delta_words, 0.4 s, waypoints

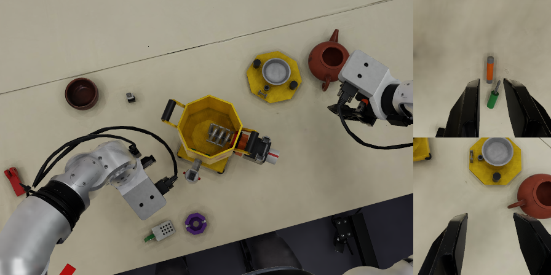R 226 704 224, -49 82 31, 53 -1 85, 43. L -134 777 100, 0 100 0, -80 0 -60, 21. Camera 833, 0 98 21, 100 0 0

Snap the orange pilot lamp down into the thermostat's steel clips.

R right 0 tipaway 0 open 1 L left 2 down 45 away 1 cw 1 close 1
